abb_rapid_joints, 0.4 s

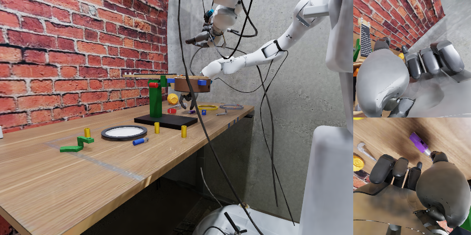R joints -11 -54 -74 -109 -35 -43 34, 591 -203 41, -3 -24 -97, -99 15 -1, 31, tips -66 -143 229, -61 -181 228, -30 -140 134, -6 -137 139, 10 -146 127. L joints 23 78 42 -158 121 -20 -9, 462 20 377, 99 -1 11, -2 -100 5, 34, tips -61 149 218, -59 192 219, -28 153 120, -7 157 116, 12 161 110. Camera 28 820 242, 52 -83 -22, -85 -53 0
T_ROB_R: MoveAbsJ [-10.6,-53.9,-73.6,-108.7,-35.1,-42.8,33.5], vmax, fine, tool0;
T_ROB_R: g_MoveTo 31.4;
T_ROB_R: Set_thumb [-65.5,-142.5,228.8];
T_ROB_R: Set_index [-61.4,-181.3,228.1];
T_ROB_R: Set_middle [-29.6,-139.7,134.4];
T_ROB_R: Set_ring [-6.0,-137.0,139.4];
T_ROB_R: Set_little [9.6,-146.5,127.1];
T_ROB_L: MoveAbsJ [23.4,78.1,41.9,-158.1,121.3,-20.0,-8.5], vmax, fine, tool0;
T_ROB_L: g_MoveTo 33.9;
T_ROB_L: Set_thumb [-61.1,148.8,218.5];
T_ROB_L: Set_index [-59.3,192.4,219.0];
T_ROB_L: Set_middle [-28.0,153.3,119.7];
T_ROB_L: Set_ring [-7.5,157.1,116.3];
T_ROB_L: Set_little [11.9,161.2,110.0];

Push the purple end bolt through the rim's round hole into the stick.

T_ROB_R: MoveAbsJ [-12.1,-53.0,-73.8,-106.1,-34.6,-41.7,31.0], vmax, fine, tool0;
T_ROB_R: g_MoveTo 34.1;
T_ROB_R: Set_thumb [-65.4,-142.7,228.8];
T_ROB_R: Set_index [-61.3,-181.0,228.0];
T_ROB_R: Set_middle [-29.6,-139.8,134.2];
T_ROB_L: g_MoveTo 36.3;
T_ROB_L: Set_thumb [-60.9,149.2,218.3];
T_ROB_L: Set_index [-59.0,191.7,218.8];
T_ROB_L: Set_ring [-7.5,157.0,116.3];
